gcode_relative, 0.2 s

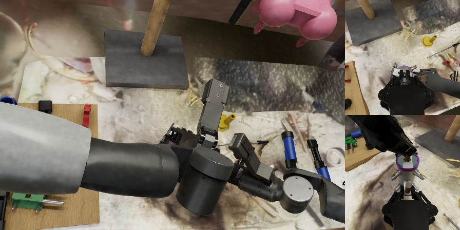R 358 -70 59, 53 69 -50, 80 -60 1, 18. L 388 -33 146, 59 -24 -77, -37 -93 1, 8. Camera 154 193 707, 43 -30 -85, -11 -95 28

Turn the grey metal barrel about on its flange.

T1 G91 G1 X0.0 Y0.0 Z0.0 A0.0 B0.0 C0.0 S29.5
T2 G91 G1 X0.0 Y0.0 Z0.0 A0.0 B0.0 C0.0 S0.0
